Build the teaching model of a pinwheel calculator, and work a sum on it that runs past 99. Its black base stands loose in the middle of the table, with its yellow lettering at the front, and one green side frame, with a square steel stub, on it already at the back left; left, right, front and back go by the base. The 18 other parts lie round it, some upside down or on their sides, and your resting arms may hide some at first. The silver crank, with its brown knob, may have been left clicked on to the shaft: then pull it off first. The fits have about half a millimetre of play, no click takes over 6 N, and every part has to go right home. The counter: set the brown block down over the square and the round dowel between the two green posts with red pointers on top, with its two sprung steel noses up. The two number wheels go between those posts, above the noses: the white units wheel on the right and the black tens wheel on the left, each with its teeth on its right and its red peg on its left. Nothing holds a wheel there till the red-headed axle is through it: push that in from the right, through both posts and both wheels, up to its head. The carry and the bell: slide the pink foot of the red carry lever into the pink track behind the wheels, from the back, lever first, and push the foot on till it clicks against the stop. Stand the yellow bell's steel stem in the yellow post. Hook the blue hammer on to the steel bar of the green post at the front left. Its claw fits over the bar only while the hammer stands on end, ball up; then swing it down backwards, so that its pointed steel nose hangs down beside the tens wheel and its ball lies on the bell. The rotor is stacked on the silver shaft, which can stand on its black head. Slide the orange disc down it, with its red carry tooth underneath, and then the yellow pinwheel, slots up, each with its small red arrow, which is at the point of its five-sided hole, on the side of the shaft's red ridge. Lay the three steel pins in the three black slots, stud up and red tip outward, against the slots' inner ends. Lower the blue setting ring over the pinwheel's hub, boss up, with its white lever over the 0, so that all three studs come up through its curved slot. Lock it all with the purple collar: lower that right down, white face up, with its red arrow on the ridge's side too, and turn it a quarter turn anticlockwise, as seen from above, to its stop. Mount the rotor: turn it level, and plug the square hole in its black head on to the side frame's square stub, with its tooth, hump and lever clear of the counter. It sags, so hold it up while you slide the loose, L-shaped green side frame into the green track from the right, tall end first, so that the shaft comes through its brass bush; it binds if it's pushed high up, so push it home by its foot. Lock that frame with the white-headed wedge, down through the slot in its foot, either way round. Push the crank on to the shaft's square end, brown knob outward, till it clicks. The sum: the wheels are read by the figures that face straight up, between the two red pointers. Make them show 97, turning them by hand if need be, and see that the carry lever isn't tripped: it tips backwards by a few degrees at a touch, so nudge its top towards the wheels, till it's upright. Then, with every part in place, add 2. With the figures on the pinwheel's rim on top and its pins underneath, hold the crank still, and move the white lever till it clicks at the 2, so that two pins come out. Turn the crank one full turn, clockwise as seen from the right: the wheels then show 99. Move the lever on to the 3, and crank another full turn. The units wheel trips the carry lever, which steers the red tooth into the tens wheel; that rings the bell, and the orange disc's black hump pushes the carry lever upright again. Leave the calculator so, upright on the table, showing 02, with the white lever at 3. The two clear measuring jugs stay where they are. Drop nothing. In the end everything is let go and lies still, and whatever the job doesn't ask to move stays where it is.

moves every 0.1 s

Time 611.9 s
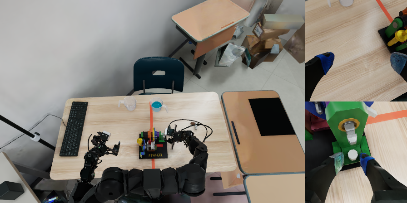C560 R512804352428566520523496597026e555731304 L437763337530566569592499460091e418724247

R501498501
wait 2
R501498501
hold
R509492498
R517484495
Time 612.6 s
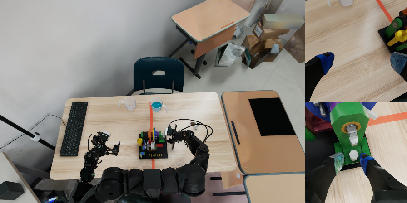C560 R513802352427566519522496598026e558731303 L437763337530566569592499460091e418724247

R524482497500505500500
R522485496499508500500
R520489498498512500500
R522490502498517499500
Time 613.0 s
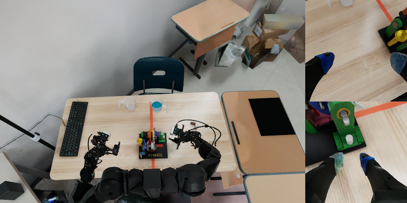C560 R523796351431567528536498593026e569727296 L437763337530566569592499460091e418724247

R526492503497521499500
R529492503497523499500
R535494505497527498500
R539495507496529498500
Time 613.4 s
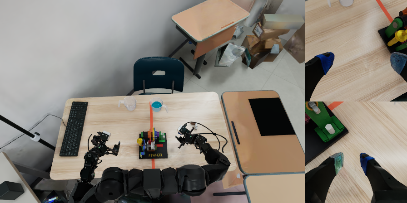C560 R533794353444569545563501577026e575725289 L437763337530566569592499460091e418724247

R540498508495530498500e512491488
R541499510495531498500
R539502510496530498500
R537505510495529498500
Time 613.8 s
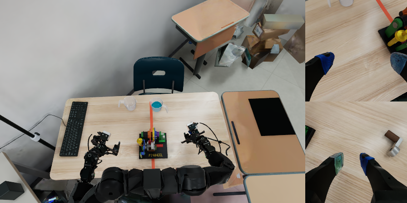C560 R552794358473575561593503538026e578723285 L437763337530566569592499460091e418724247

R532506511496526498500
R529507511497524498500
R522509509496522499500
R521509510497520499500
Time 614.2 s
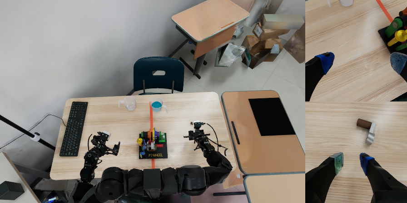C560 R562797361493578562600502509026e577725285 L437763337530566569592499460091e418724247

R519509510497519499500
R518508512497519499500
R515512513498516500500
R512515514499513500500
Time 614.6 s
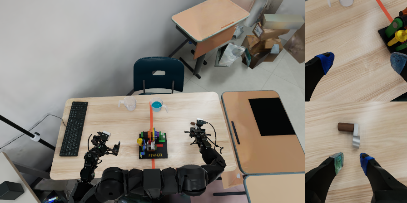C560 R569802367510580559598501482026e571729290 L437763337530566569592499460091e418724247

R509510507499508499500
R505503503500503499500
R503499501
R503499501
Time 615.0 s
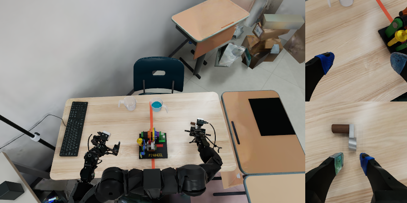C560 R570804368512581558598501478026e568731292 L437763337530566569592499460091e418724247

R502499501
R502499501
R502499501
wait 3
R501504503
R501508507500501500500
R499510507
R499509505
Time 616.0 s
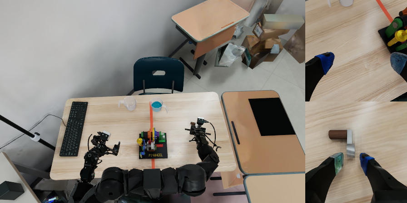C560 R571805371514580558597501476026e564732296 L437763337530566569592499460091e418724247

R501508503
R500507503
R499507504
R499507504
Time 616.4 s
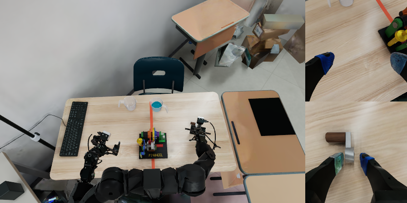C560 R572808372514580558597501476026e561732299 L437763337530566569592499460091e418724247

R500506502
R500504500
R499502499
R497501500500500500473
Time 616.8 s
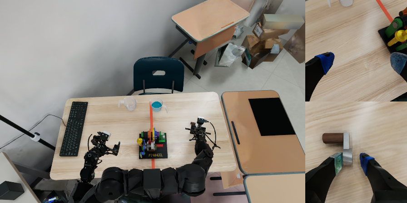C560 R573809373514580558597501475020e558732301 L437763337530566569592499460091e418724247

R497501500500500500473
R497501499499499501487
R498501499499499501487
R499500500500500500487
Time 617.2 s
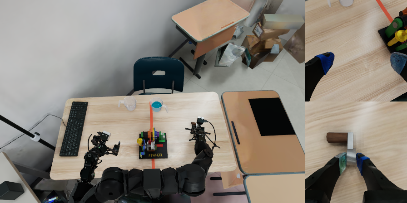C560 R572809373514580558597501475014e558732301 L437763337530566569592499460091e418724247

hold
hold
hold
hold
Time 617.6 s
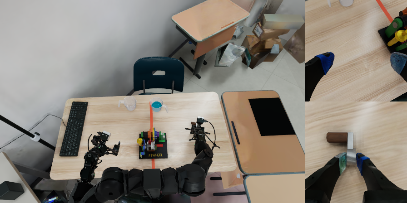C560 R572809373514580558597501475014e558732301 L437763337530566569592499460091e418724247

hold
hold
hold
hold
R498488497500499500490
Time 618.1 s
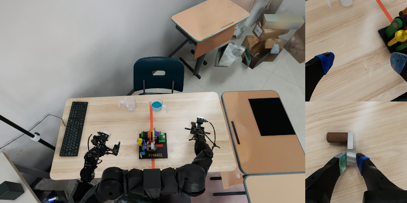C560 R571808373514580558597501476014e560732300 L437763337530566569592499460091e418724247

R497476495
R489471497504491498490
R482473497507484496490
R473473494508479495490 L505497502504506501467
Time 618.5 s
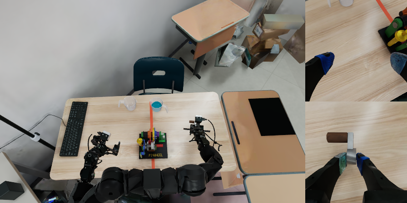C560 R566797371508577564599498490014e570729292 L437763337531565569591500459085e418724247

R470470492509478494490 L509495504507513502467
R462466492510476493490 L512494505509517503480
R456464491510474492490 L513493506509518504500
R452464490510474493490 L519489508511521504500e484486516
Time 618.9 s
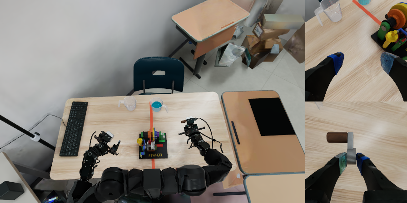C560 R551784368493567574596485523014e577723287 L443759339546557568578510438060e416723250

R453464489510475493490 L523486510513524504500e480483521
R453466489509475493490 L527485509513527505500
R453467490509476493490 L530483511514527505500
R452466491510475493490e501497501 L532481515515527505500e493499534
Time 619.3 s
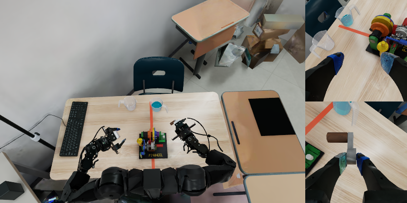C560 R532772363474560575580470552014e580719286 L455753342567548556549529417060e411720260

R450467490510474493490e499500503 L534480516515527504500e490491541
R453468491510475494490 L531484514514525505500
R454469492509475494490 L529486513513523505500
R459474492509477494490 L526488512511520503500e500492537
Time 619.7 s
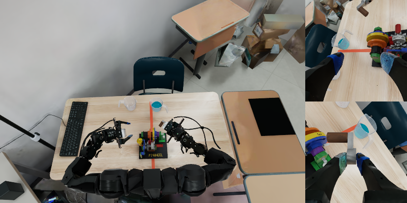C560 R516761360456555571557457569014e580719288 L467748346580544541519545413060e409718273

R465477493508479494490 L525490511510518503500
R472482494507481494490 L522494510510517504500
R475482496508482495490 L523494509509517502500
R479486496507482495490 L522498508508515502500
